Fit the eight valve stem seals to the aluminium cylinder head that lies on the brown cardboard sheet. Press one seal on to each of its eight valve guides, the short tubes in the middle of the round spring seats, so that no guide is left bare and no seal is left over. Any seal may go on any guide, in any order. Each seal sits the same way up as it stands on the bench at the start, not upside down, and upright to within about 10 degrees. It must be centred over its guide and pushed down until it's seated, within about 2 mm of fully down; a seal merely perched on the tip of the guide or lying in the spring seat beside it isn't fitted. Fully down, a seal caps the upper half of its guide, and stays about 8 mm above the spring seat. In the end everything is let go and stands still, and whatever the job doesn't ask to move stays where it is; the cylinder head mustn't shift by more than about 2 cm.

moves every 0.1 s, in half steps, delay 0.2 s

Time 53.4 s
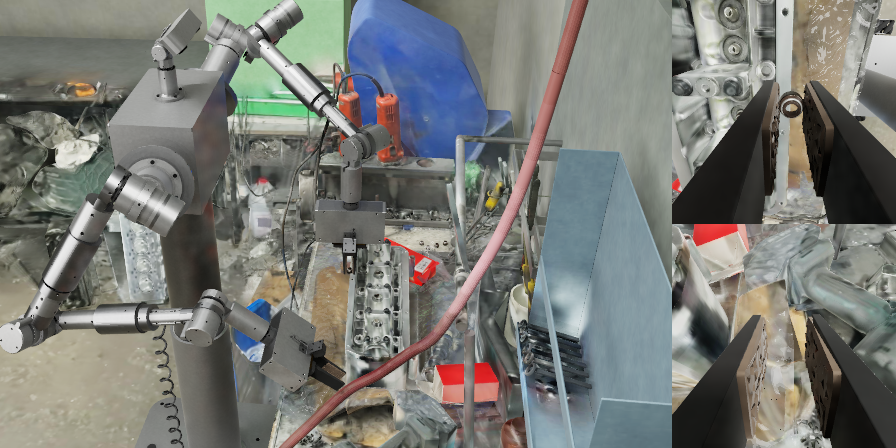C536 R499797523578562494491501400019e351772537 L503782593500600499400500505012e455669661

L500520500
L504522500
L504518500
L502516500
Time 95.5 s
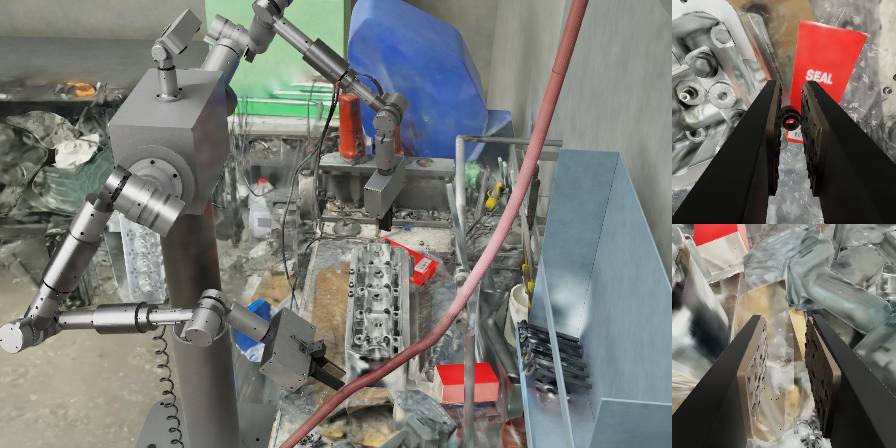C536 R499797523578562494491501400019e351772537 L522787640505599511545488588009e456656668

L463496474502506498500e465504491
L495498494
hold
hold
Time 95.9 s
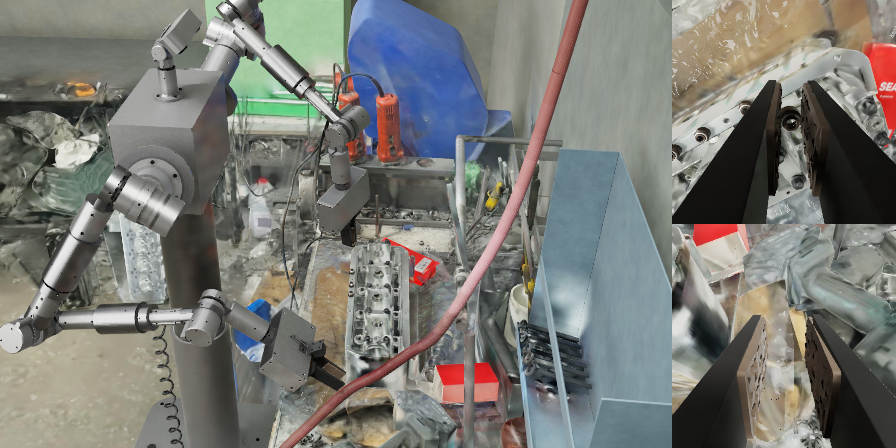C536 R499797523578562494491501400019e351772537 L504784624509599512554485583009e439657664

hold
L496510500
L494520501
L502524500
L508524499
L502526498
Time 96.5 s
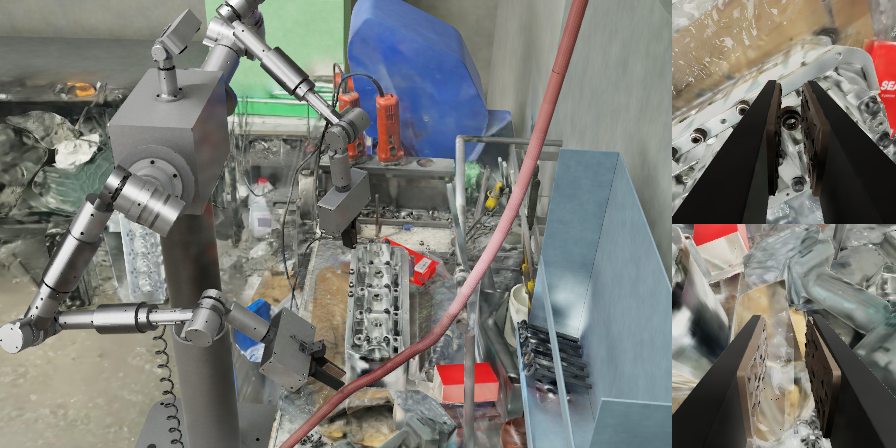C536 R499797523578562494491501400019e351772537 L504787624510599512553484583009e440658663

L496528498
L496518500
L500518500
L500522500
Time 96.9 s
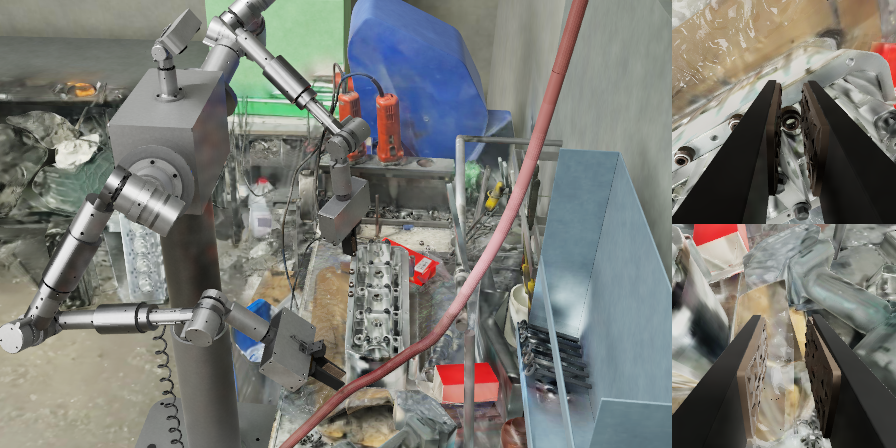C536 R499797523578562494491501400019e351772537 L505792625510599513553484583009e441661661

L498516500e516502502
L500512500e517500504
L500516500
L500514500
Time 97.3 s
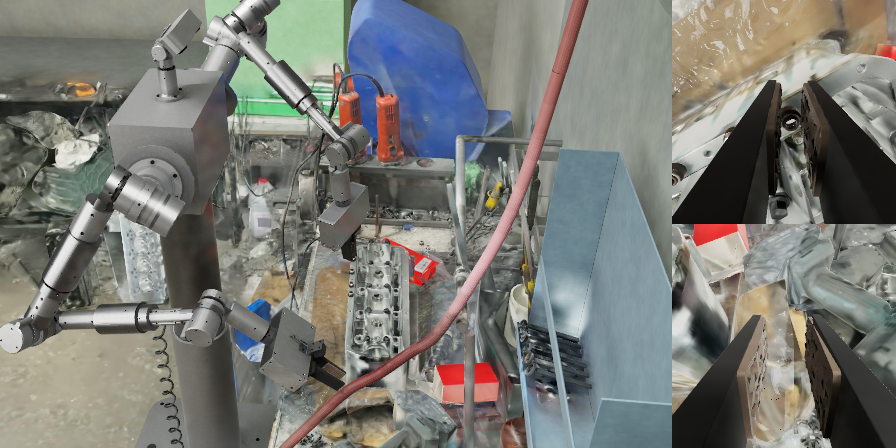C536 R499797523578562494491501400019e351772537 L504796625510599513553484583009e443663661

L500508500
L500506500
L500504500
hold
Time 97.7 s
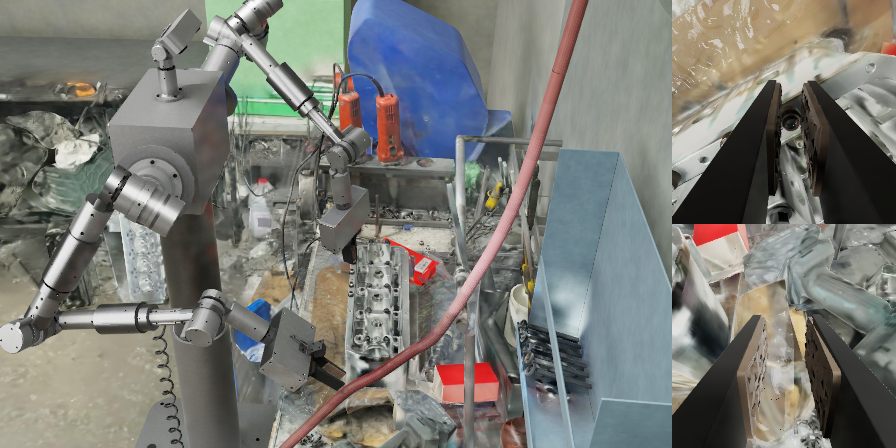C536 R499797523578562494491501400019e351772537 L505798625510599513553484583009e444664661

Le511496505
L500500500500500500509e511496505
L500500498500500500509
L500500500
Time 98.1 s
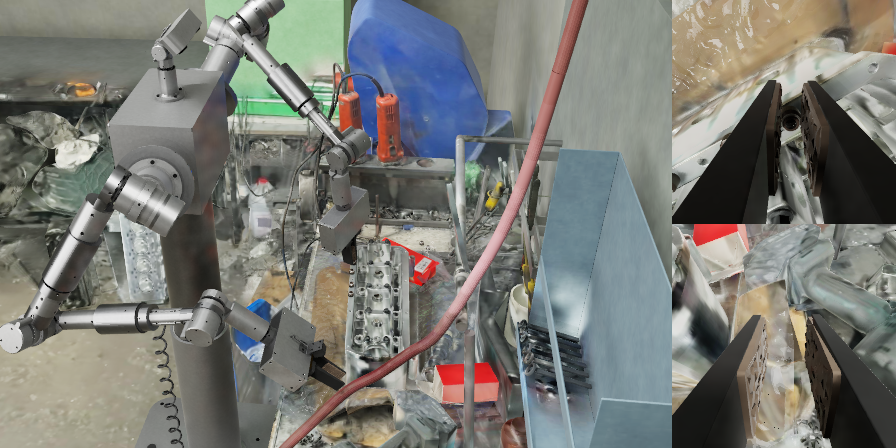C536 R499797523578562494491501400019e351772537 L505798625510599513553484583012e445664661

hold
hold
hold
L500494500
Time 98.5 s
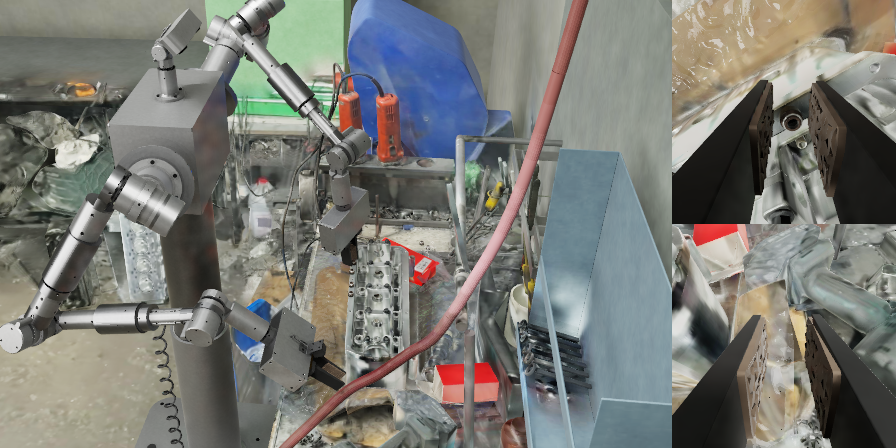C536 R499797523578562494491501400019e351772537 L505798625510599513553484583018e445663661

L500486502
L502482504
L502480502
L502478500
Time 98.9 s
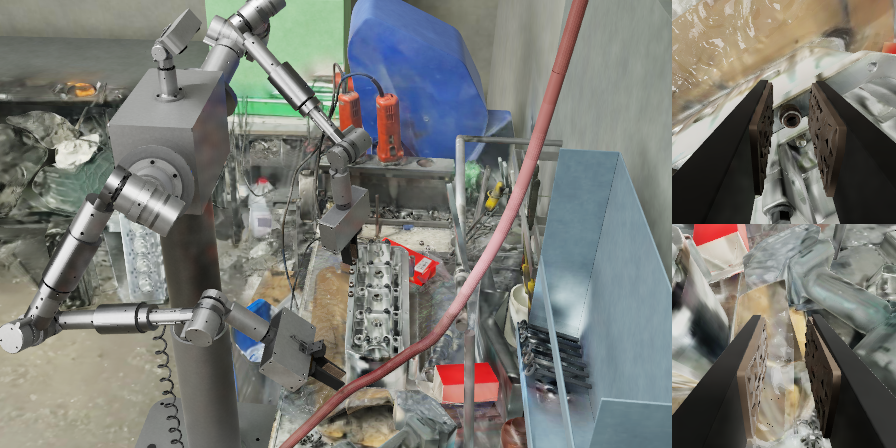C536 R499797523578562494491501400019e351772537 L505798625510599513553484583018e445663661

L504478502
L502480500
L500480500
L500488500
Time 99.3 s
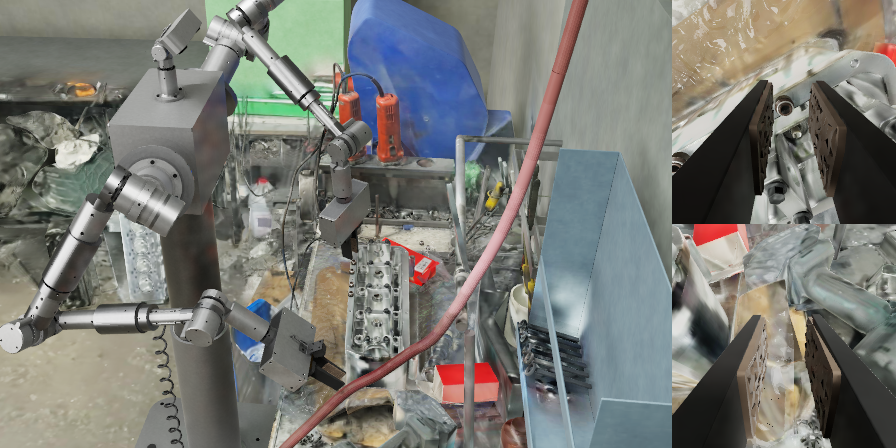C536 R499797523578562494491501400019e351772537 L505793625509599513553484583018e445660663

L502496500
hold
hold
L504498504e502498502
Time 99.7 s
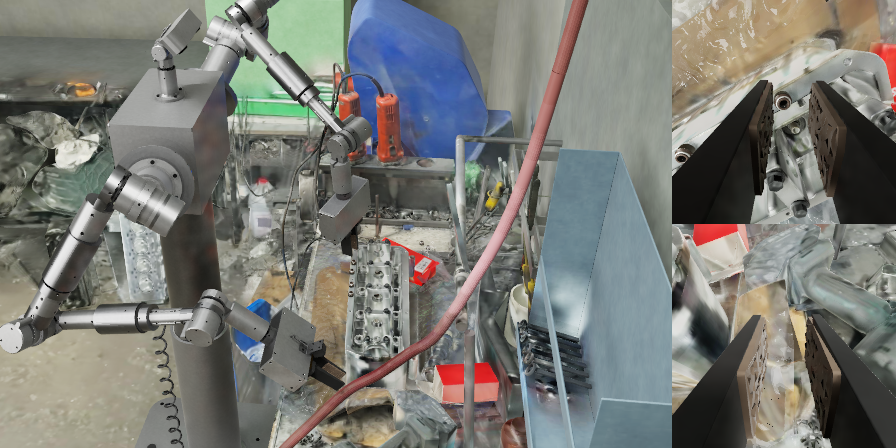C536 R499797523578562494491501400019e351772537 L505791625509599513553484583018e444659663

L521494510498504502500e515494507
L542490520496508502500e534486515
L562488536494510505500e551480525
L575490551493512507500e564480532
L587494568493510507500e574480539
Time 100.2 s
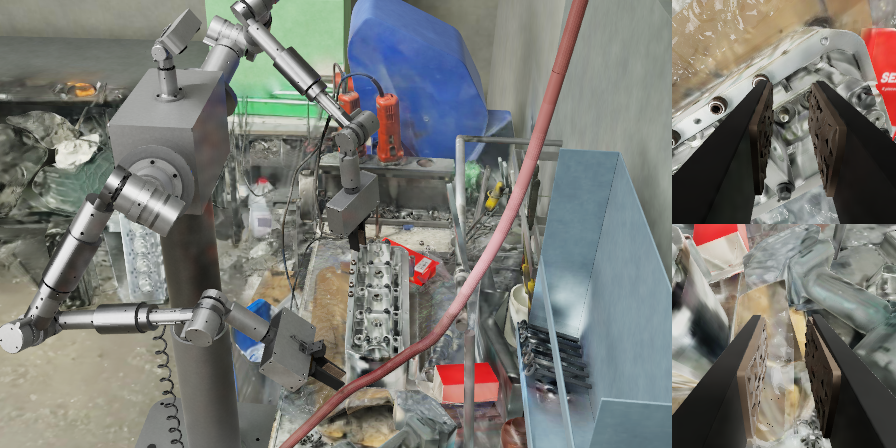C536 R499797523578562494491501400019e351772537 L511789628509599510558487580018e449657666

L591500585493510507500e581482548
L588508600492512505500e584486554
L584514612492510505500e582490558
L574522619495508507500e580496560
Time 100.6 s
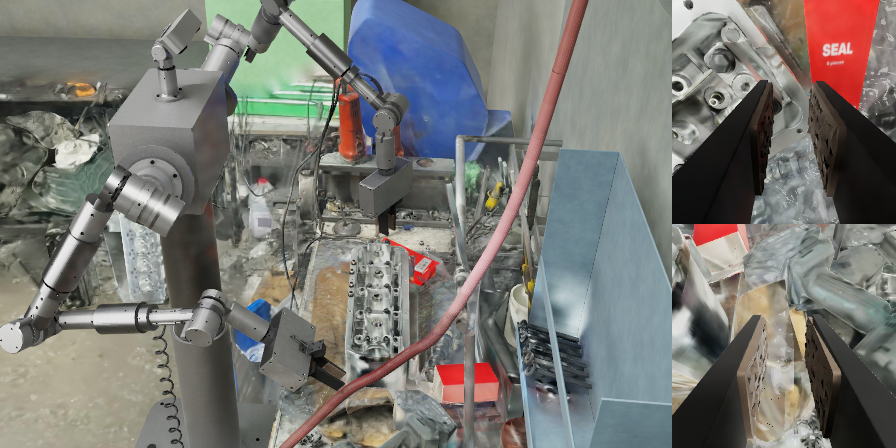C536 R499797523578562494491501400019e351772537 L530788644505600504567494574018e465653675

L560528621497508506500e574502559
L546528616498506504500e564504556
L532526599498504504500e551504549
L522522576e538506536
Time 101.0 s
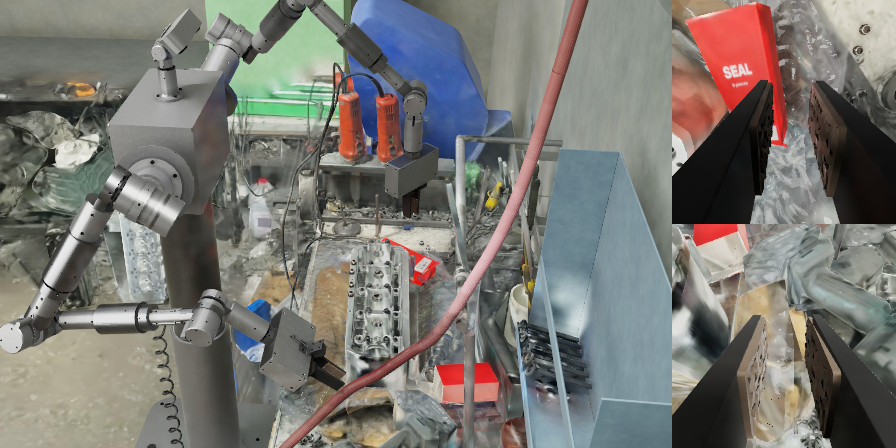C536 R499797523578562494491501400019e351772537 L545792669501600500573499568018e480652686

L511514545e522504522
L504504516e509502509
L500502502
hold
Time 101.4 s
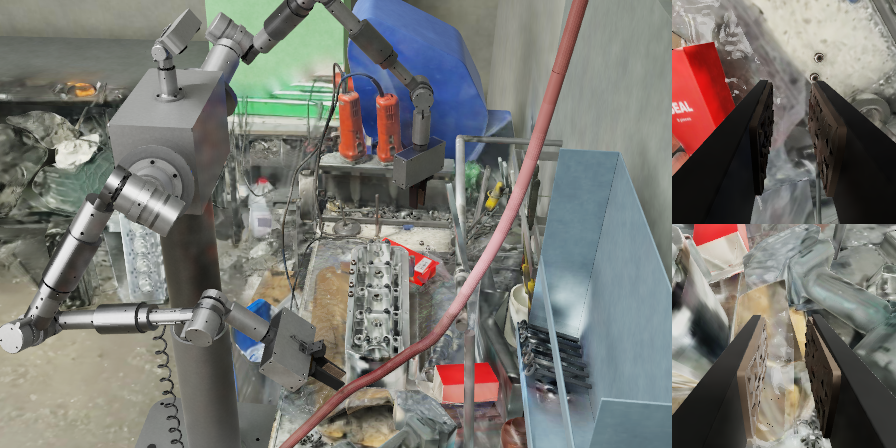C536 R499797523578562494491501400019e351772537 L549796683500600500573500568018e488653693

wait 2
L505518506500506500500e512512503
L518562516500518500500e539544510
L527612529500526502500e566582515
L524640542500530502500e575604523
L515634545500528502500e563598526
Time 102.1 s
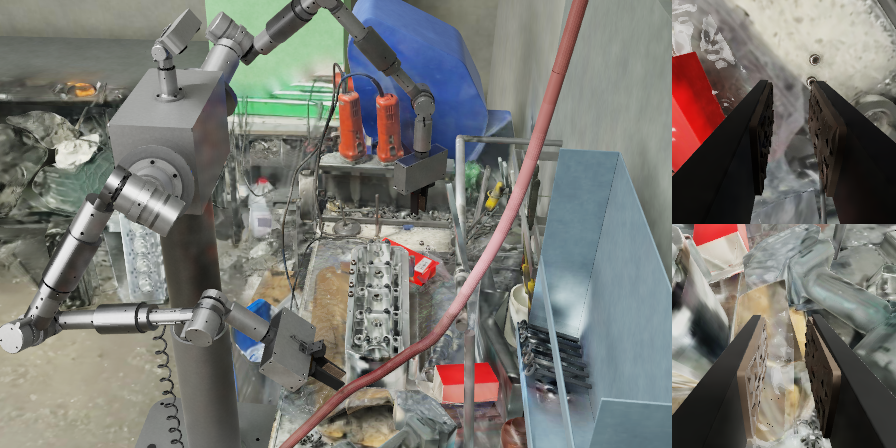C536 R499797523578562494491501400019e351772537 L552806686500600500580500560018e493659695

L503590532500516502500e538568518
L497538514e515528509
L498508504
hold
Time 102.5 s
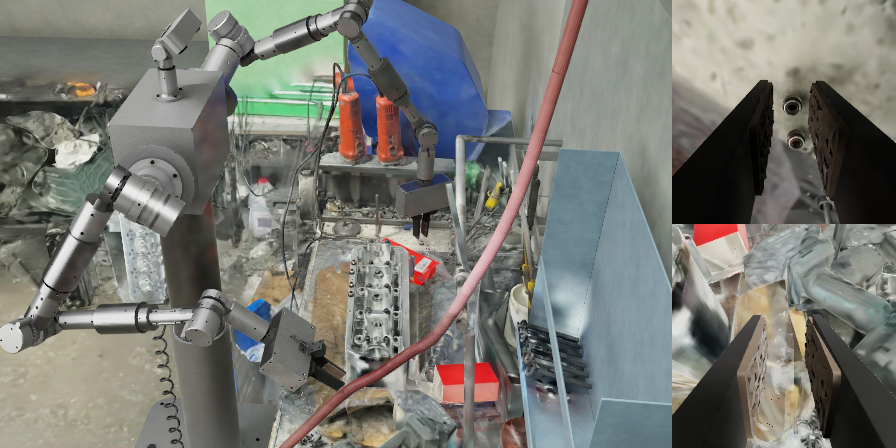C536 R499797523578562494491501400019e351772537 L554829693499600501589501546018e504676699

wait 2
L502500498
L502504498
L502504498
L500504500
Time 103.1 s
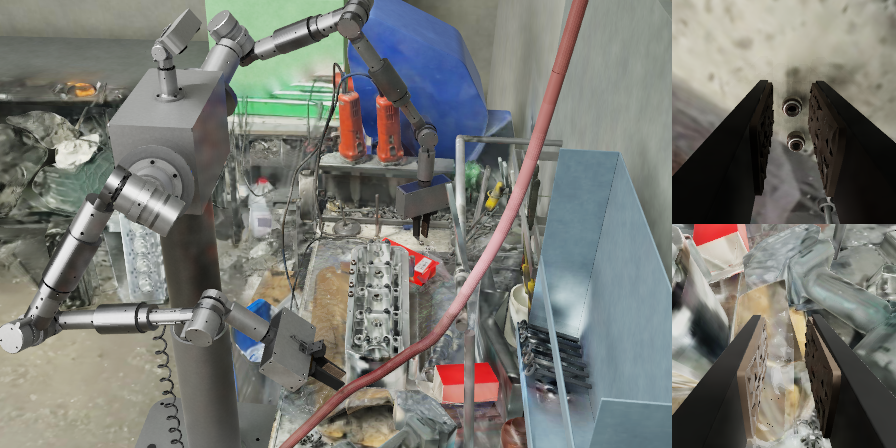C536 R499797523578562494491501400019e351772537 L555829693499600500589501546018e505677699

L500504498
L500504498
L500506498
L500506498
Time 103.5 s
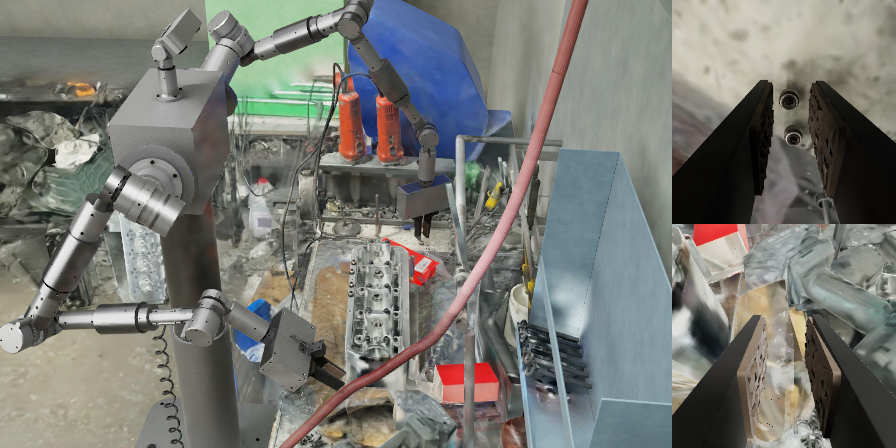C536 R499797523578562494491501400019e351772537 L555829693499600500589500546018e505677699

L500504498
L502504498
hold
hold
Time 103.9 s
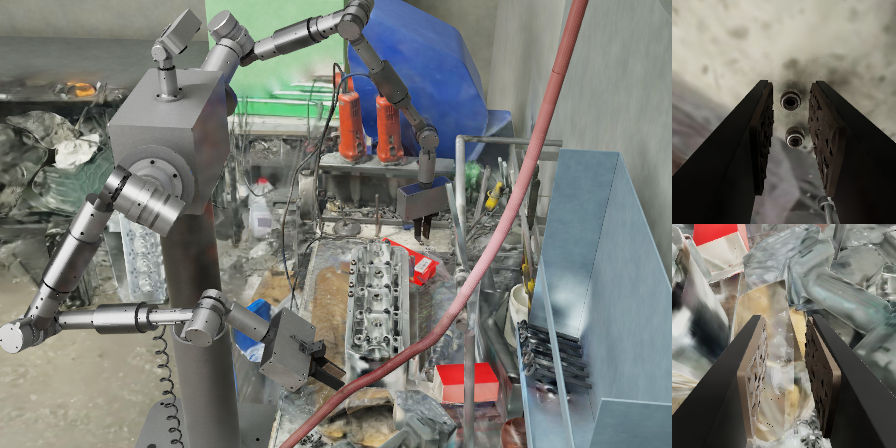C536 R499797523578562494491501400019e351772537 L556830692499600500589500546018e505678699

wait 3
L498504504
L497506506
L498510502
L502512498
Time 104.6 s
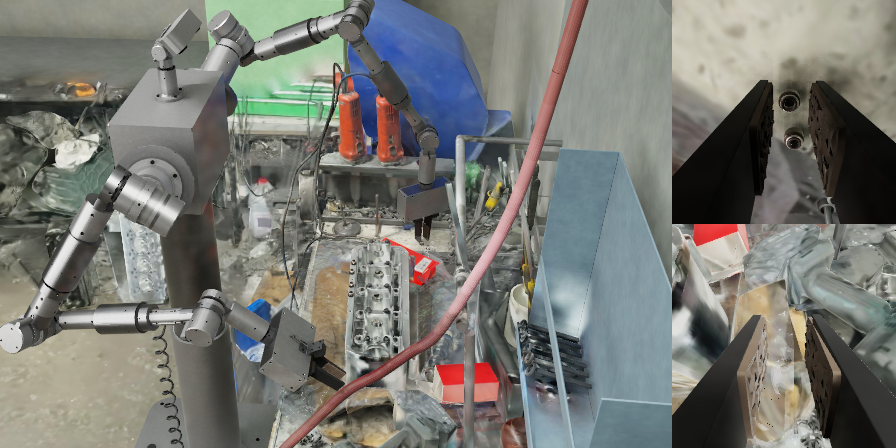C536 R499797523578562494491501400019e351772537 L556830692500600500589500546018e505678699

L502510498
L500508500
L500506500
L500504500
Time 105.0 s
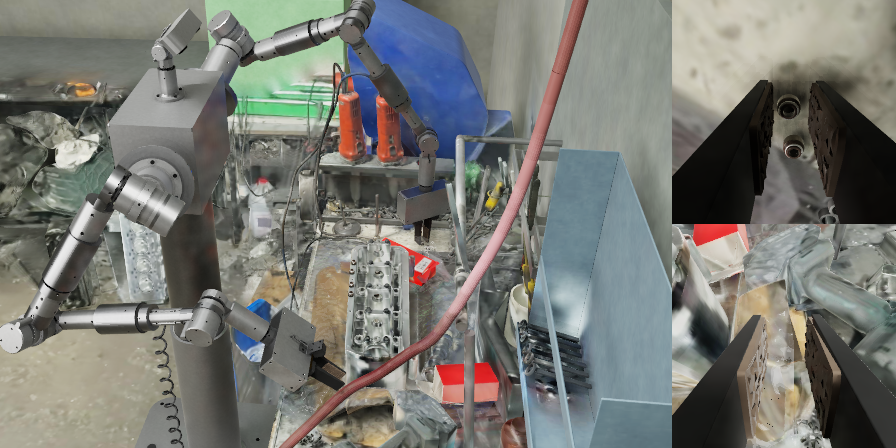C536 R499797523578562494491501400019e351772537 L556832692499600500589500546018e506680699

L500502500500500500489
L500500500500500500489
hold
hold
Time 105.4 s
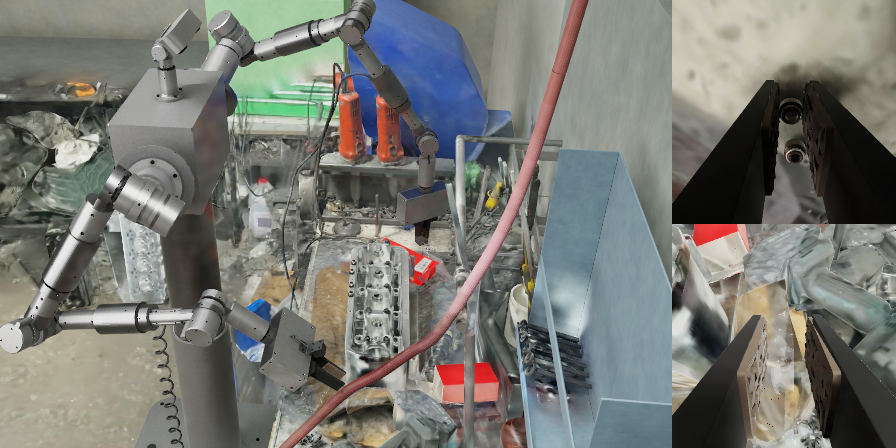C536 R499797523578562494491501400019e351772537 L555833692499600500589501546012e506681699

hold
L500492502500500500504
L501486506
L502482504
L502482500
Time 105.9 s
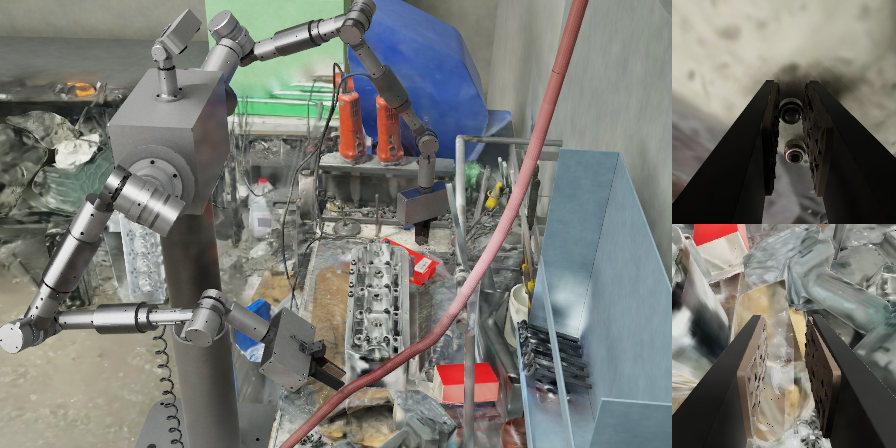C536 R499797523578562494491501400019e351772537 L555833693499600500589501546012e506680699

L500478500
L500474500
L502484500
L500496500
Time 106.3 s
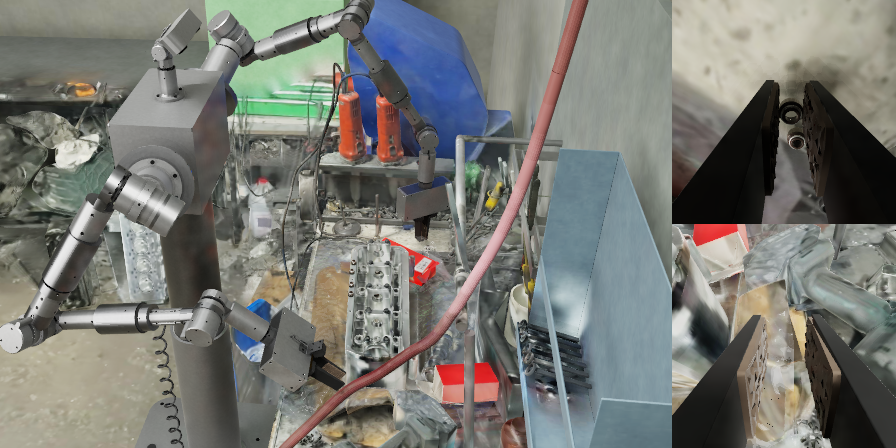C536 R499797523578562494491501400019e351772537 L555829692499600500589501546012e505677699

L500500500
hold
hold
L503486474500504500500e491494487
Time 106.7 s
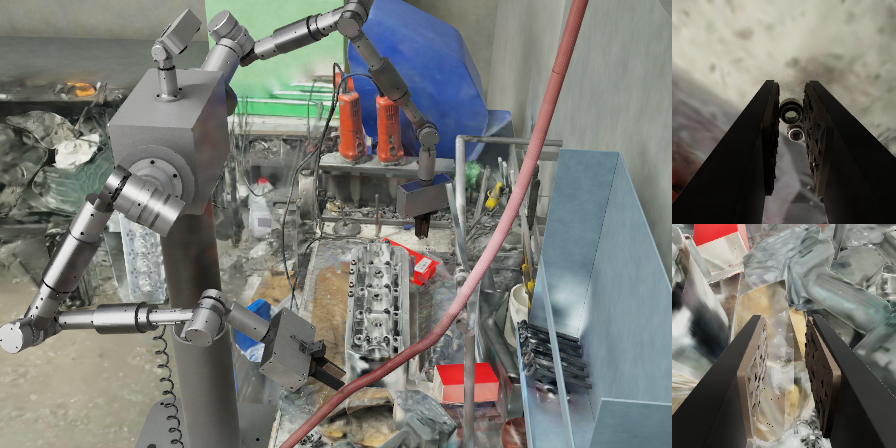C536 R499797523578562494491501400019e351772537 L555828692499600500589501546012e504676699

L510450402496512498500e470484461
L508406320492524497500e443470431
L484368258490534497500e417462412
L445346234494540499500e396462402
L399340241500544498500e380470404
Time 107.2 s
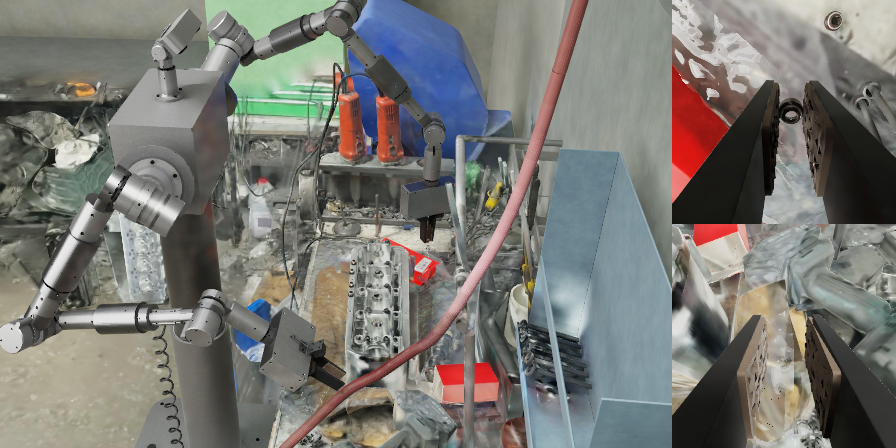C536 R499797523578562494491501400019e351772537 L556813666499600496594502535012e495672689

L367356278504544498500e377478416
L360382325508538497500e387490433
L377416382510528497500e411500451
L421452436508516497500e445502471
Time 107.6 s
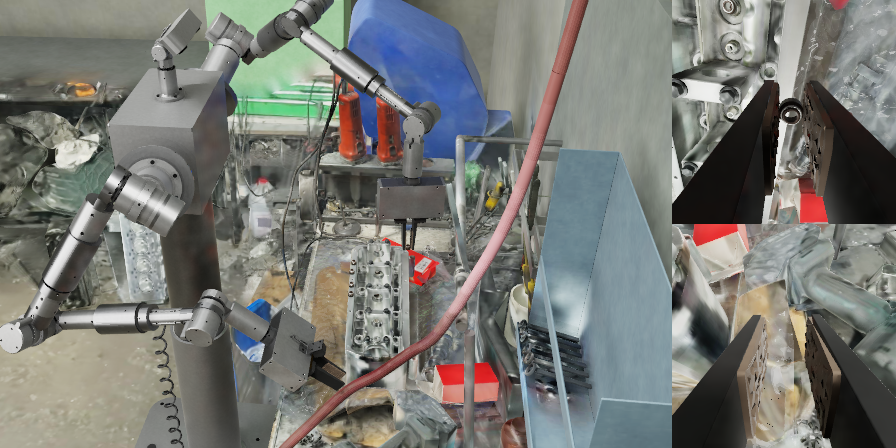C536 R499797523578562494491501400019e351772537 L534780614499600496600501504012e472665671

L472484479504506498500e479502490
L496498496
hold
hold
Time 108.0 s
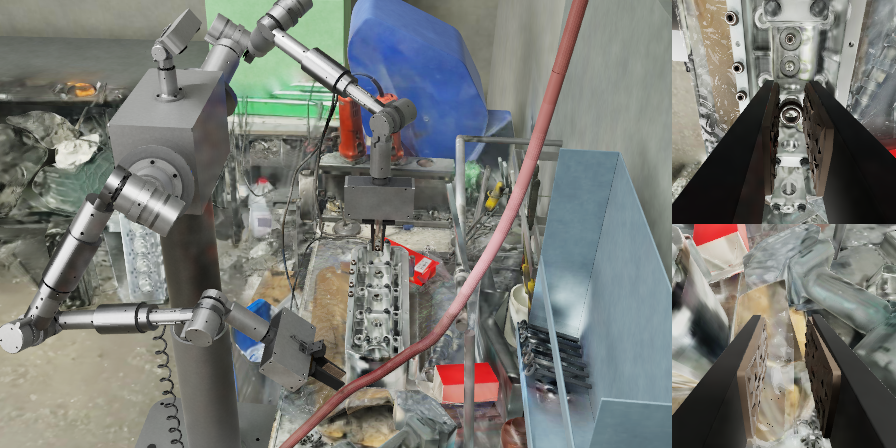C536 R499797523578562494491501400019e351772537 L519772601500600500600500494012e462666665

hold
L506542497e512524495
L514632495e532578483
L504698498e540618476
L490668501e528602483
L490576503e512546495
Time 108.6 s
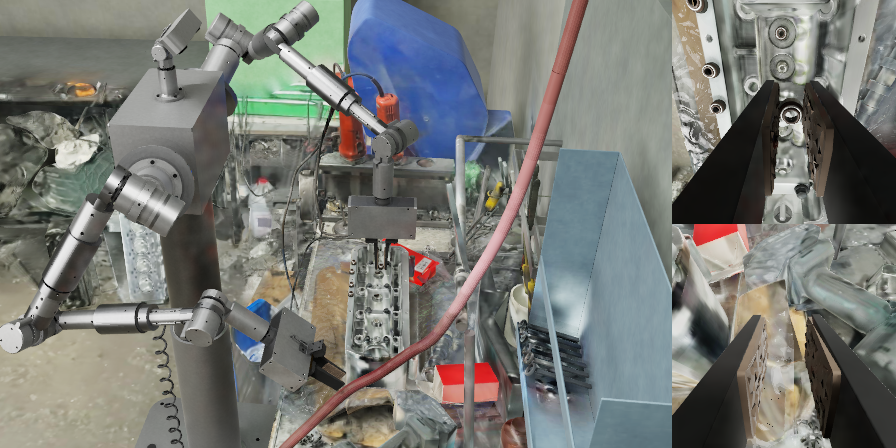C536 R499797523578562494491501400019e351772537 L521790600501600500600499494012e465674663

L498516500
hold
hold
hold
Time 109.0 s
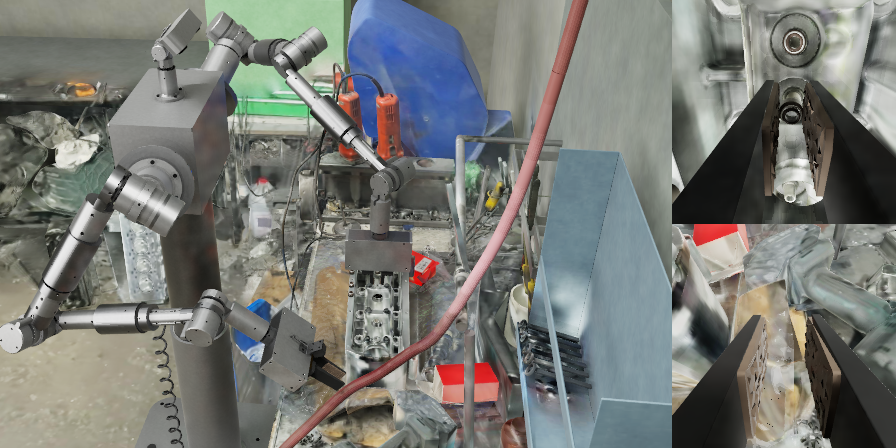C536 R499797523578562494491501400019e351772537 L519807601499600501600501494012e468686661

L500502500
L500504500
L500504500
L500504500
L500504500
L500506500
L500506500
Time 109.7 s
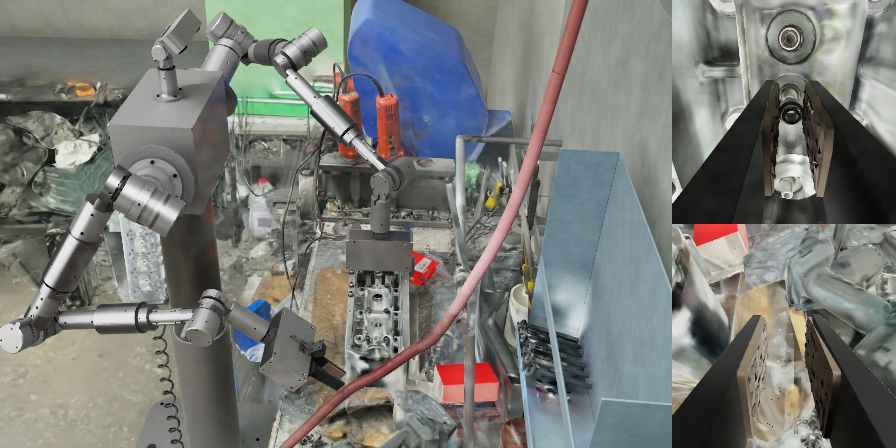C536 R499797523578562494491501400019e351772537 L520806600500600501600500494012e468686661

L498506500e513500507
L498506500e513500507
L498506500
L500506500
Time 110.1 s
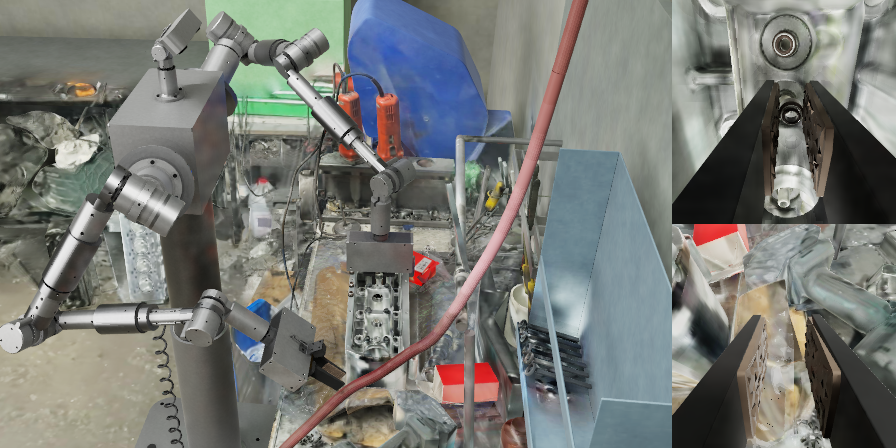C536 R499797523578562494491501400019e351772537 L521808601501600502600500494012e469687662

hold
hold
hold
hold
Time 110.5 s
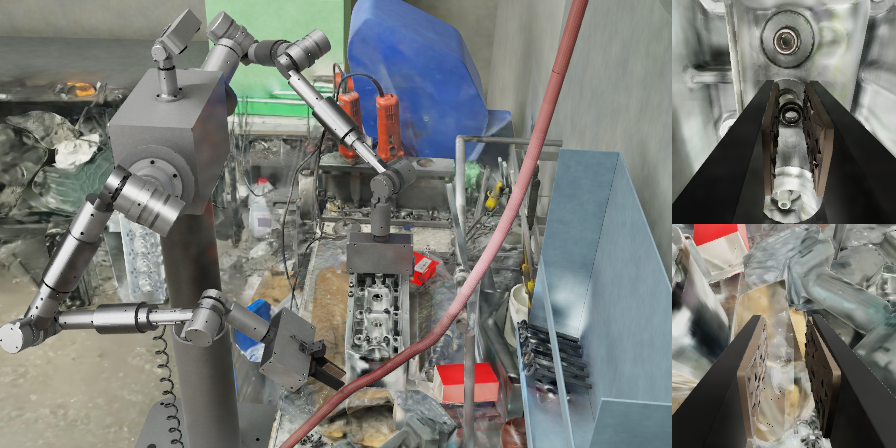C536 R499797523578562494491501400019e351772537 L521808601500600501600500494012e470687662

hold
L498500500
L496502500
L496502498
L496502498
L496502498
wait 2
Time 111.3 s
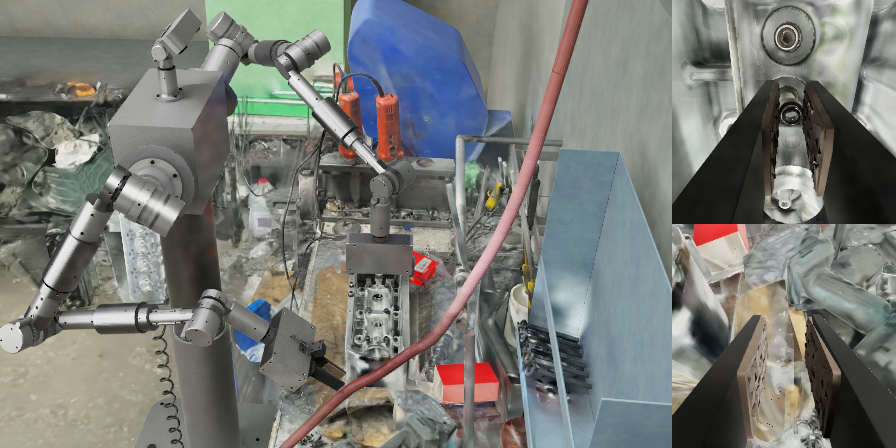C536 R499797523578562494491501400019e351772537 L520809600500600501600500494012e470687662

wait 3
L498502500
hold
L498502500
L500504500
L500506500
L500506500
L502506500
L500506502e513502507
